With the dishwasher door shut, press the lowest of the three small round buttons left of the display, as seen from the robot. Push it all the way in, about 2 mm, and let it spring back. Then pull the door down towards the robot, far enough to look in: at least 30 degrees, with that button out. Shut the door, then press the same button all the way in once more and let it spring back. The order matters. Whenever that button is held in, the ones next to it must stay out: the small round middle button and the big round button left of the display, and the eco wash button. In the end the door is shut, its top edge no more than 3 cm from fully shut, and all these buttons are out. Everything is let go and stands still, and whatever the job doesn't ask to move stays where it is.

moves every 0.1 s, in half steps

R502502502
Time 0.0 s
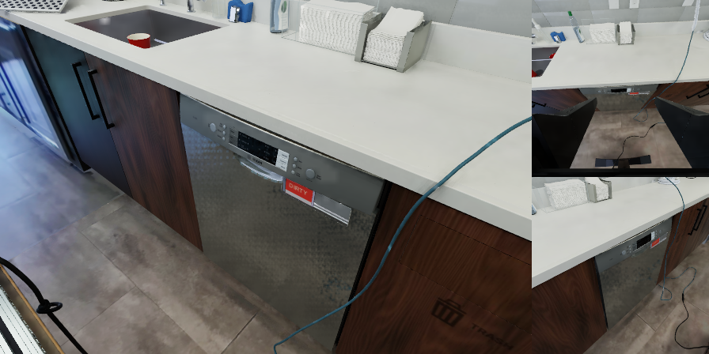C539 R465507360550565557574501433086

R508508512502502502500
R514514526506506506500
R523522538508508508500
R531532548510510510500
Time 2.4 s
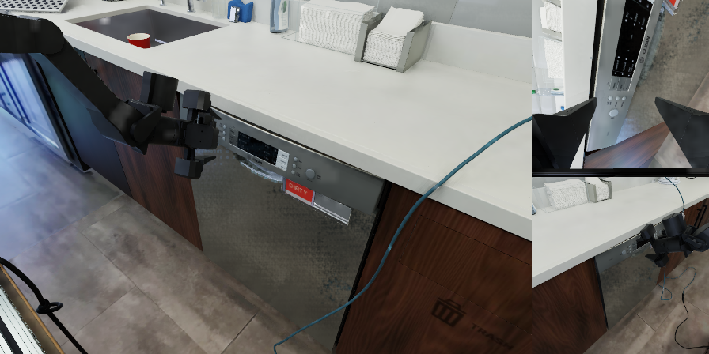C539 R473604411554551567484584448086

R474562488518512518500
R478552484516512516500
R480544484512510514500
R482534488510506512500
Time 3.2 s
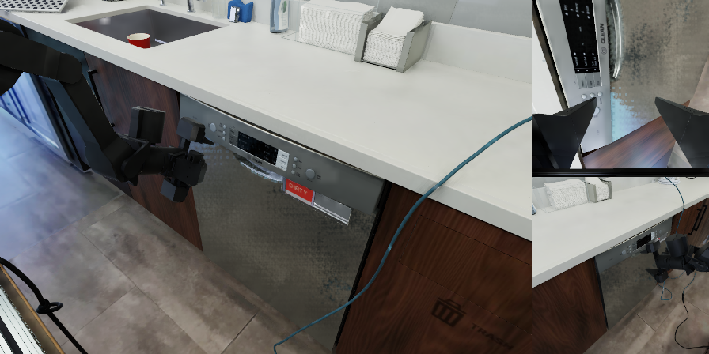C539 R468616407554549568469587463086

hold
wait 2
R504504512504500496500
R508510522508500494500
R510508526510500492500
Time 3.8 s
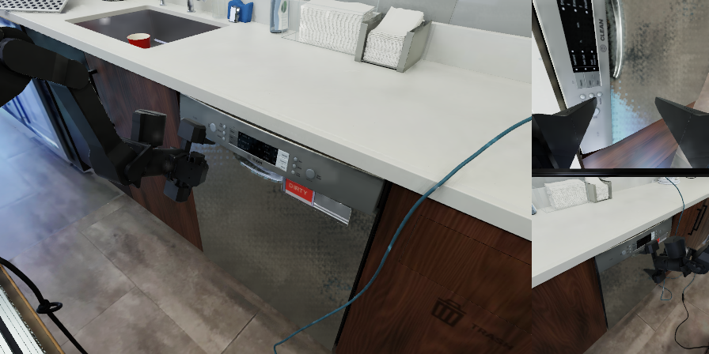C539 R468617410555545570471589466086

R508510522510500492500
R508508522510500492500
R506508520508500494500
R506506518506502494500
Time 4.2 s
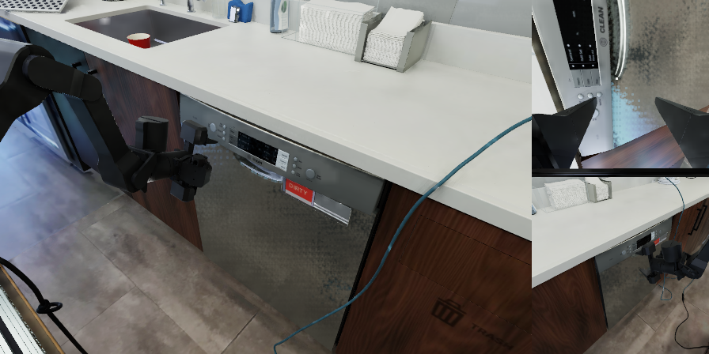C539 R470619414557538572475592471086

R506502510
R506504508504500498500
R506502512504500498500
R506504514504500496500
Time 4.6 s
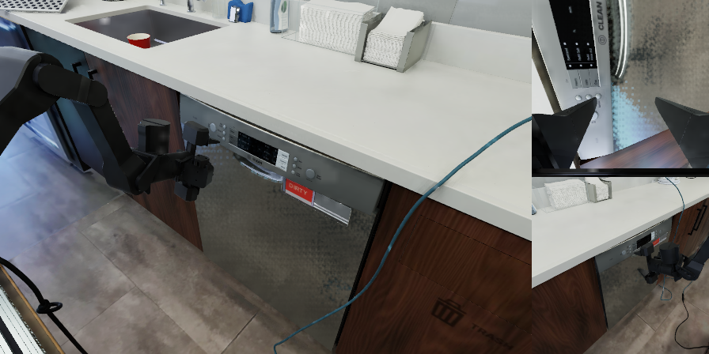C539 R471620416559535573477594474086

R506504510
R506502510504500498500
R506502510
R504502508502500498500
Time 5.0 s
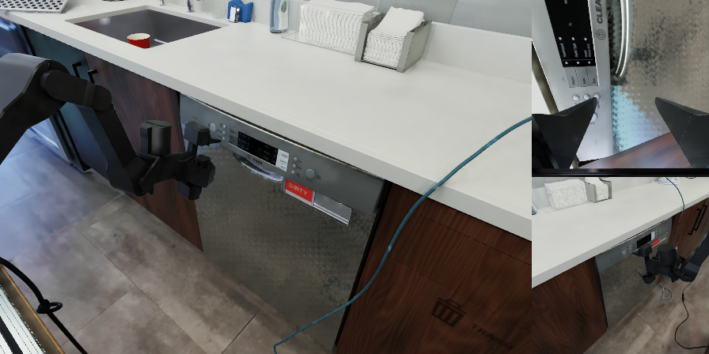C539 R472621418559533574478594475086

R506500506
R504502506
R506502506
R504502508502500498500
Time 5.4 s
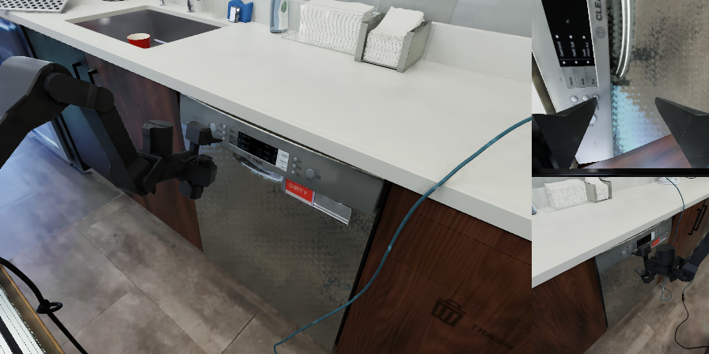C539 R473621419559532574479595476086

R506502506
R506502506
R504500506
R502500506
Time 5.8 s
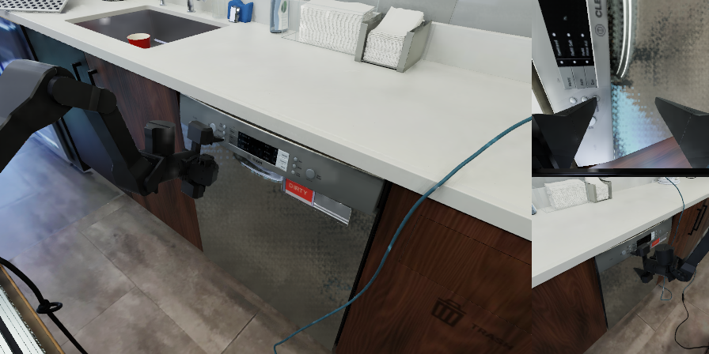C539 R473621420560531574479595477086

R502500504
R504500504
R504502504
R504500504
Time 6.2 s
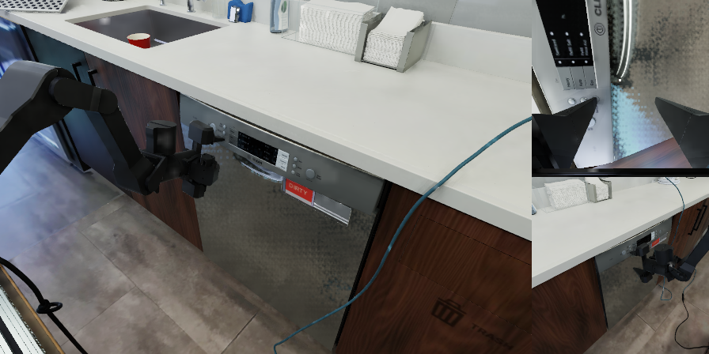C539 R474622421560531574480595477086

R504500504
R506498504
R504498502
R504498504
R504498502
R506498502
R504498504
R504500502
R504500502
R504500502
R504498502
R504498504
R506498502
hold
R498496492
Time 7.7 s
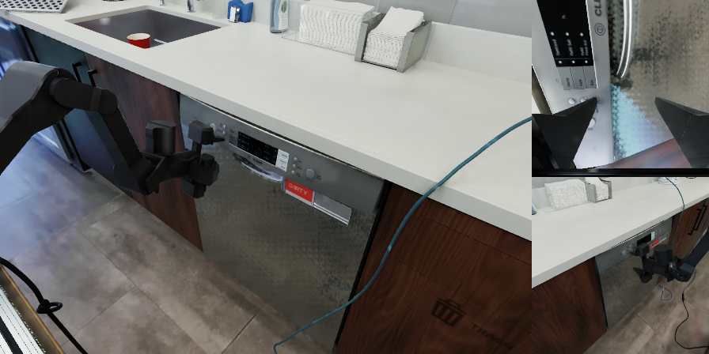C539 R474622421560531574480595477086

R492494482
R498492476
R508484480
R516480486
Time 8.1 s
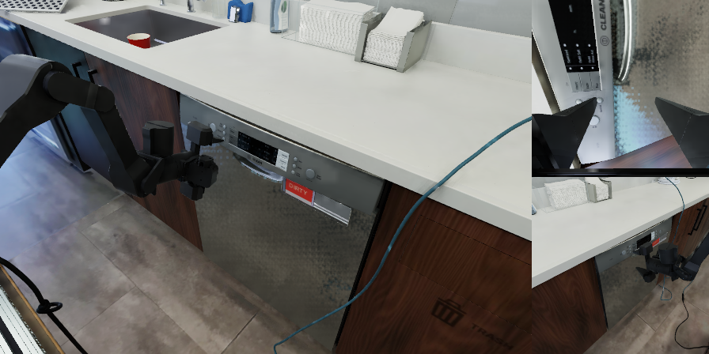C539 R474619417560531574479595476086

R520480486
R520480488
R520482488
R522482488
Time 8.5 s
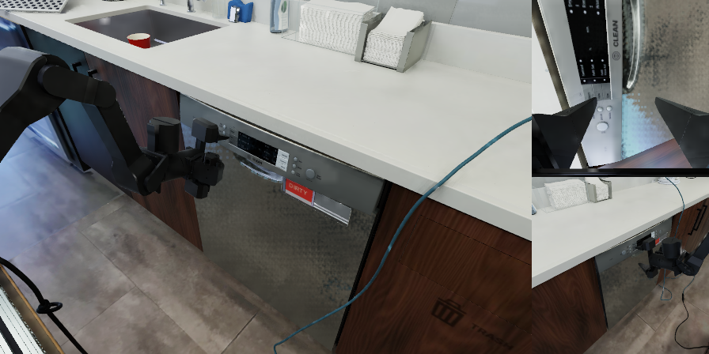C539 R478616414560531574479595477086

R520480488
R522482486
R522484486
R520482488
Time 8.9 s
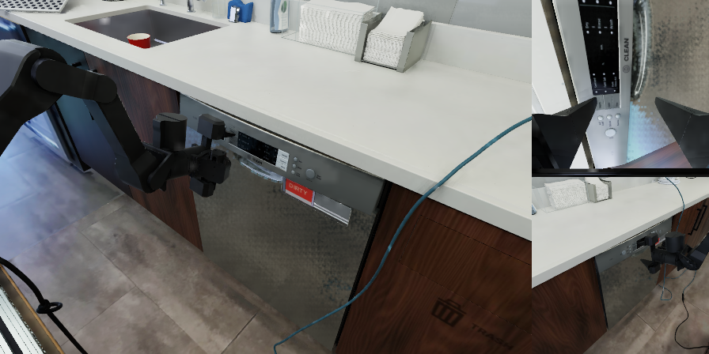C539 R482612412560531574479595477086

R518480488
R520482488
R522478488
R520482486
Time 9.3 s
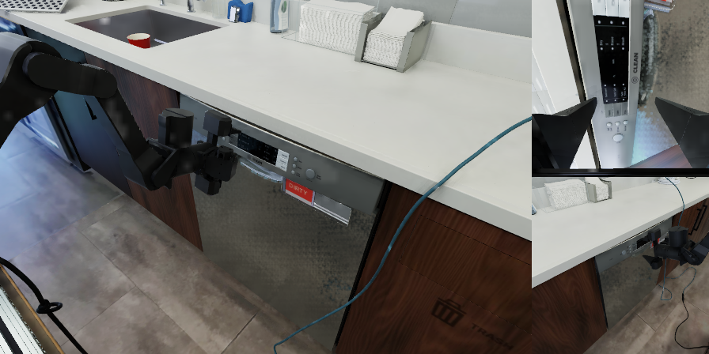C539 R486608409560531574479595477086

R520482486
R520482488
R520482488498500498500
R516486490
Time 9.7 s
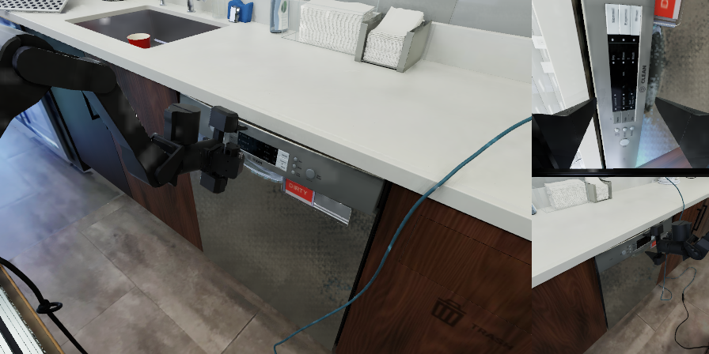C539 R490605407560531574479595476086

R516486492
R508494494
R504496498
hold
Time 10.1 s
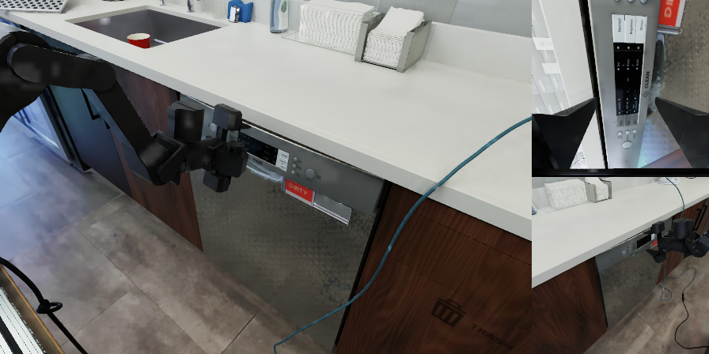C539 R491604406560532574479595476086

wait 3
R506502508
R510502518
R510500520
R506502514
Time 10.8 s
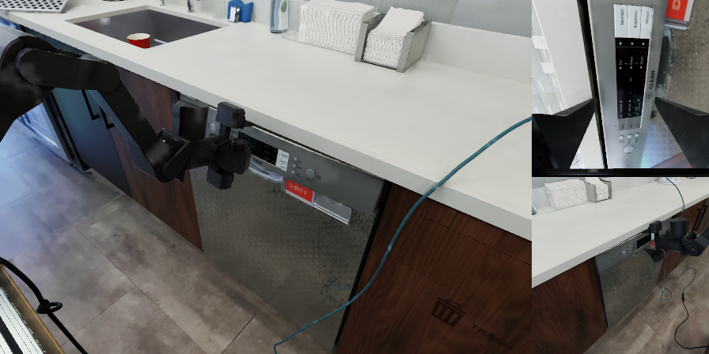C539 R493604409560531574480595476086

R506500508
R506502508
R504504504
R498510502
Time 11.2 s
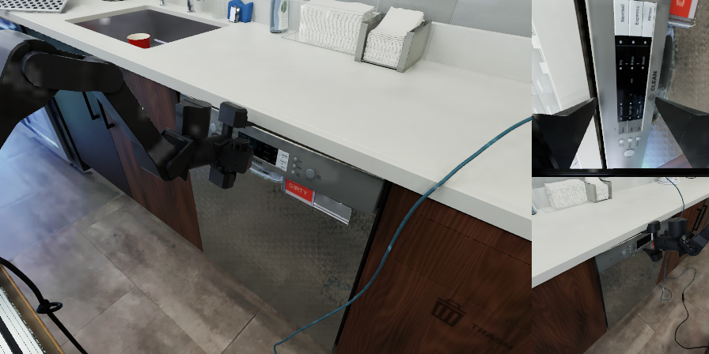C539 R494604410560532574479595476086

R498512498498500502500
R498514496496500504500
R498516496
R496520496496500504500
